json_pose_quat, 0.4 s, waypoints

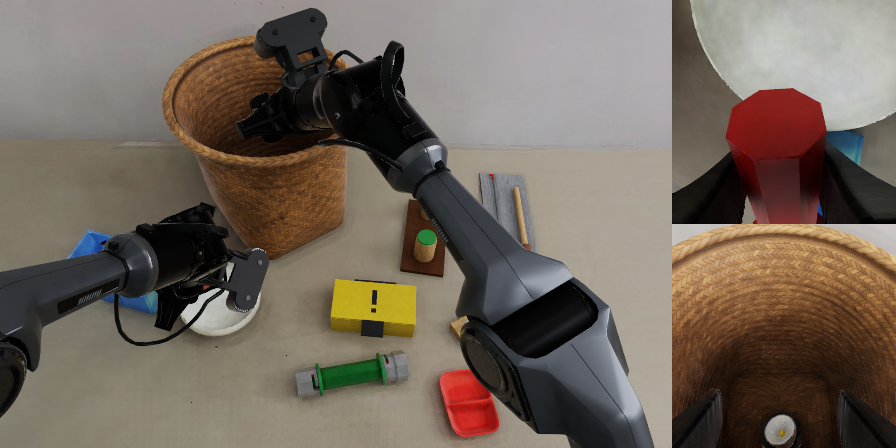R 548 51 255, 66 43 -62, 55 -84 0, 60. L 413 187 76, 42 28 -86, -90 26 -35, 34. Camera -15 -27 723, 63 1 -78, 2 -100 0
{"right": {"position": [0.548, 0.051, 0.255], "rotation": [0.126, -0.862, -0.257, -0.419], "gripper": 0.060}, "left": {"position": [0.413, 0.187, 0.076], "rotation": [0.260, -0.608, 0.749, -0.023], "gripper": 0.034}}

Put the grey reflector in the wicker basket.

{"right": {"position": [0.548, 0.050, 0.295], "rotation": [0.149, -0.821, -0.244, -0.495]}, "left": {"position": [0.414, 0.190, 0.094], "rotation": [0.148, -0.641, 0.746, -0.105], "gripper": 0.000}}
